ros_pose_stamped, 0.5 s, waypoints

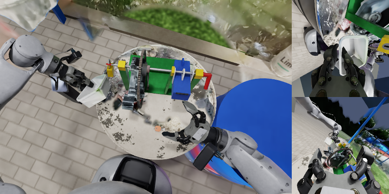R 330 -56 308, 9 96 27, 80 -23 56, 112. L 404 296 137, -1 -67 -74, 34 -70 63, 9. Camera 233 -4 805, 27 8 -96, 28 -96 0
right_pose: {position: {x: 0.3304, y: -0.0556, z: 0.3083}, orientation: {x: -0.304, y: -0.523, z: -0.724, w: 0.330}}
right_gripper: {position: 0.1117}
left_pose: {position: {x: 0.4044, y: 0.2957, z: 0.1366}, orientation: {x: 0.920, y: 0.157, z: -0.066, w: 0.352}}
left_gripper: {position: 0.0087}

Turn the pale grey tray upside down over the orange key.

right_pose: {position: {x: 0.3113, y: -0.0008, z: 0.3081}, orientation: {x: -0.302, y: -0.523, z: -0.723, w: 0.336}}
right_gripper: {position: 0.1124}
left_pose: {position: {x: 0.3461, y: 0.2696, z: 0.1776}, orientation: {x: 0.831, y: 0.245, z: -0.183, w: 0.465}}
left_gripper: {position: 0.0000}
